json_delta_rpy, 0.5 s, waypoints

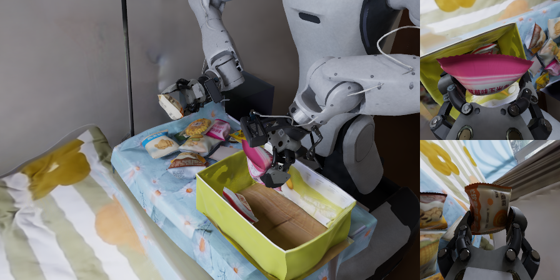R 416 -205 202, 98 15 -12, 18 -51 84, 75. L 392 147 198, 45 -33 -83, -33 -92 18, 115. Camera 847 598 711, -48 -67 -57, -81 58 0

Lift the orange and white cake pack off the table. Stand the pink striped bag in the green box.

{"right": {"position": {"x": 20.4, "y": 30.2, "z": 13.9}, "rotation": {"roll": 3.8, "pitch": -6.8, "yaw": -11.9}, "grip": 0.61}, "left": {"position": {"x": 0.6, "y": 42.9, "z": -46.2}, "rotation": {"roll": 0.8, "pitch": -7.8, "yaw": 7.6}, "grip": 0.93}}
